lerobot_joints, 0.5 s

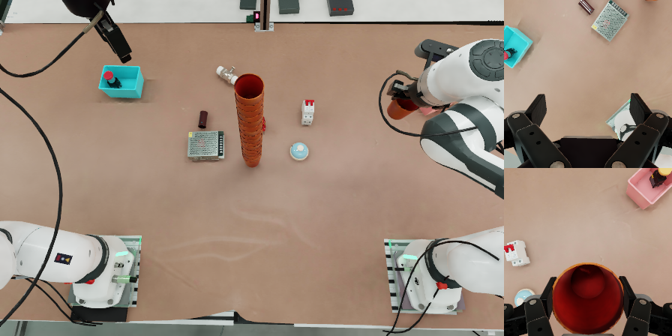R joints 18 -36 9 -150 -13 131 53, 406 -380 338, 38 -11 -92, -34 -94 -3, 68. L joints -10 -15 -14 -96 0 80 26, 405 327 548, 2 5 -100, -78 -63 -5, 88. Camera -39 29 1061, 32 2 -95, 1 -100 -1
{"right_j1.pos": 17.8, "right_j2.pos": -36.0, "right_j3.pos": 8.6, "right_j4.pos": -150.5, "right_j5.pos": -13.0, "right_j6.pos": 131.4, "right_j7.pos": 52.5, "right_grip.pos": 77, "left_j1.pos": -10.2, "left_j2.pos": -15.5, "left_j3.pos": -13.6, "left_j4.pos": -95.7, "left_j5.pos": -0.1, "left_j6.pos": 80.3, "left_j7.pos": 26.2, "left_grip.pos": 100}

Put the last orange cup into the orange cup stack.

{"right_j1.pos": 30.6, "right_j2.pos": -32.4, "right_j3.pos": 9.3, "right_j4.pos": -132.7, "right_j5.pos": -6.7, "right_j6.pos": 123.3, "right_j7.pos": 32.2, "right_grip.pos": 31, "left_j1.pos": -9.5, "left_j2.pos": -17.3, "left_j3.pos": -10.4, "left_j4.pos": -97.8, "left_j5.pos": -2.6, "left_j6.pos": 81.7, "left_j7.pos": 31.5, "left_grip.pos": 100}
